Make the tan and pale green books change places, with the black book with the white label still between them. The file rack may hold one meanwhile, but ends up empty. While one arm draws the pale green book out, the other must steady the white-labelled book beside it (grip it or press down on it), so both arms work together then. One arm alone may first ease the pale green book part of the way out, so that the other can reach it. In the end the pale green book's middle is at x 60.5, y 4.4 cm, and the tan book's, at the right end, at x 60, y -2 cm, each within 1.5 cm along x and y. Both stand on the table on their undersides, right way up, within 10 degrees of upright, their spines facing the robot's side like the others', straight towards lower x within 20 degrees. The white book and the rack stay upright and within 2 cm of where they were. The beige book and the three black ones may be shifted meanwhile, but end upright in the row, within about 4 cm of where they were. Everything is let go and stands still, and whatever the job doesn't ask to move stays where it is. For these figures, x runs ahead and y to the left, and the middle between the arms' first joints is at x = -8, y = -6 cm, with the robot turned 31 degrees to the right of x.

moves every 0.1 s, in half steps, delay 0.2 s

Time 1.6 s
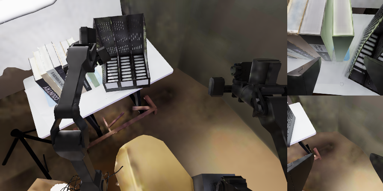C561 R575634341502565576600500498086 L433652375462577551581502558065

L493496514
L484494528501498498500
L479494532
L480498530
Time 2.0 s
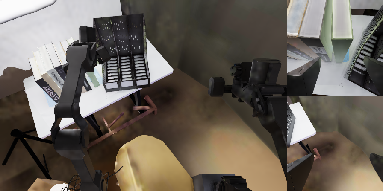C561 R575634341502565576600500498086 L432651377462577551581501558065

L480498527
L481500526
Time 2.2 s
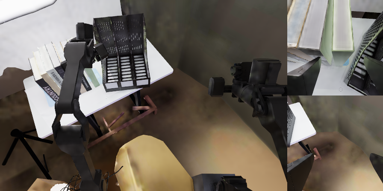C561 R575634341502565576600500498086 L430651380462577551581500559065

L488500514500500500460
L498500503500500500460
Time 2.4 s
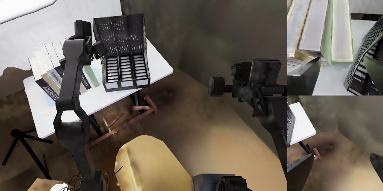C561 R575634341502565576600500498086 L428651383462577551581500559065

L500500500500500500460
L500502500500500500470
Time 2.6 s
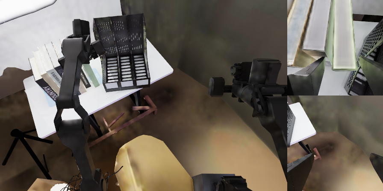C561 R575634341502565576600500498086 L427651384462577551581500559042

L500500500500500500475
L499498502500500500475
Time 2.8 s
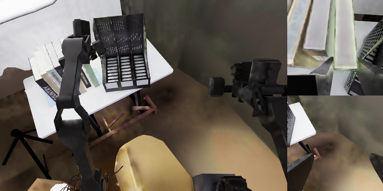C561 R575634341502565576600500498086 L427651384462577551581500559026

L500498500500500500475
hold
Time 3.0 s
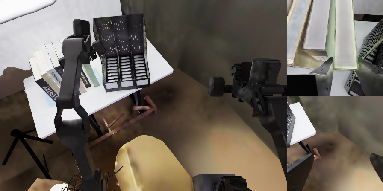C561 R575634341502565576600500498086 L427651384462577551581500559026

hold
L507498490
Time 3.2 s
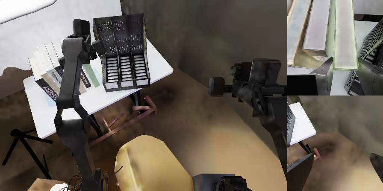C561 R575634341502565576600500498086 L427651384462577551581500559026

L514492478
L524494460
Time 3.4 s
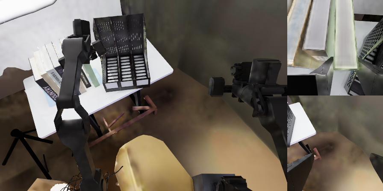C561 R575634341502565576600500498086 L428651383462578551581501559026

L526496450500502500490
L526500450
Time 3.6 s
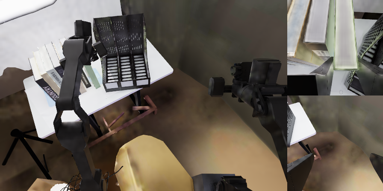C561 R575634341502565576600500498086 L430651380463578550581501559026

L524502453
R482504502503496499500 L517504466
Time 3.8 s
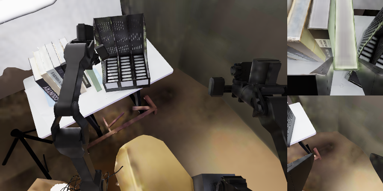C561 R575634341502565576600500498086 L433651374463578551582501558026

R462508504504494501500 L511508476
R423518504509488501500 L505504489
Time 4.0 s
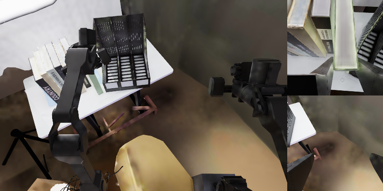C561 R575634341501565576600500499086 L435651371463578551582501558026

R396524509513484502500 L502500497
R371532511515478503500 L500500500500502500525
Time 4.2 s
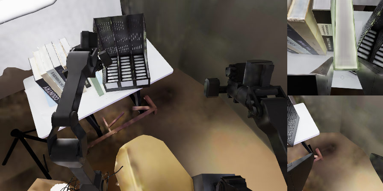C561 R569635341498563577600500502086 L436651369463578551582501558026

R359532510517476504500 L500498500500502500525
R353534509518476505494 L498500499500500500524
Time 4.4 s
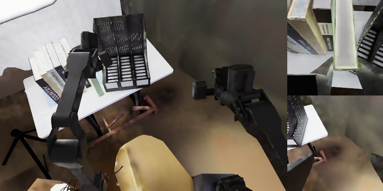C561 R558638342493559580600500509086 L436651369463577551582501558026

R355534510518478505494 L500498500
R355532510518478505500 L501480498
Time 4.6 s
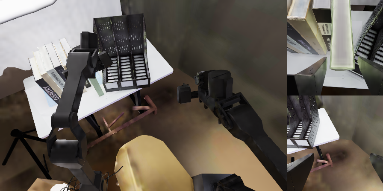C561 R539642343483553583598501520081 L436651369463578551582501557053

R354534512517476507500 L501466498
R354534512517476507500 L499446497
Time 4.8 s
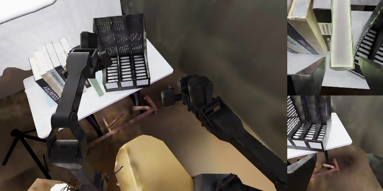C561 R529644344477548585597501525079 L436651369463577551582501557050

R355534510517476507500 L499438497
R353532509517476507494 L491444503502504501493
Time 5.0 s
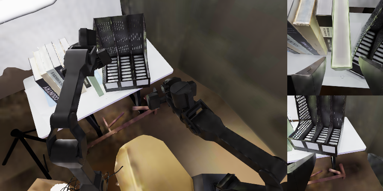C561 R514648346469543585594502533080 L436646368463577552582501557050

R355530510516476508494 L485460509503508502493
R355530510515476510500 L469480522505514503486
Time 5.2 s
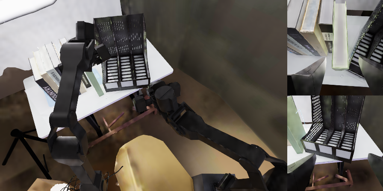C561 R499652347461537584591502541078 L435640368463577552582500557048

R354532507515476510500 L458490532507518504495
R359530518515480510500 L439498546510524507480
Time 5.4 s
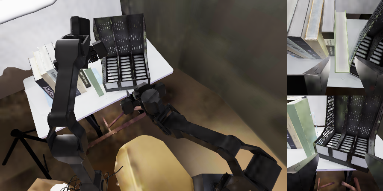C561 R485655348453531583587502549073 L433637369464576554584500554038

R364526528513484509500 L428500555513528509492
R379520545510490507495 L427504557512526508483
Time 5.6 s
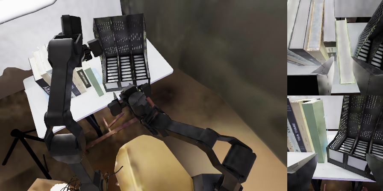C561 R470658349446525580583502556074 L428636373467574559587500549026

R388520554505496503495 L437506552511522505500
R423514548 L459508545506514502487
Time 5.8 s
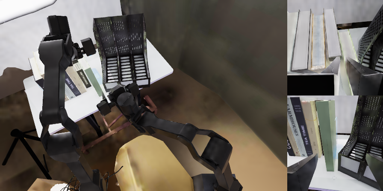C561 R457661352441520578580502560072 L421636379472570565592500540011

R448510535 L471510536502506501500
R476504518 L488506518
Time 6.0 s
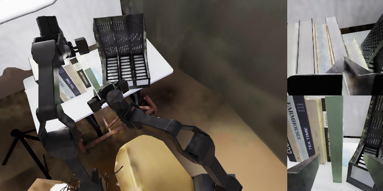C561 R447663358440518578579502561068 L415637384475568569594500534000

R494502506 L497502505
hold
